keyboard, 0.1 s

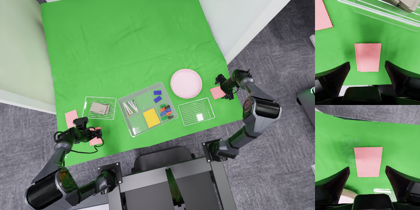R 406 852 289, 0 100 1, 34 1 -94, 95. L -386 846 5, -2 100 0, 98 1 21, 94. Camera 884, 0 97 22, 100 0 0

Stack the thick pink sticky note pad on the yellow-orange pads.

L> d1
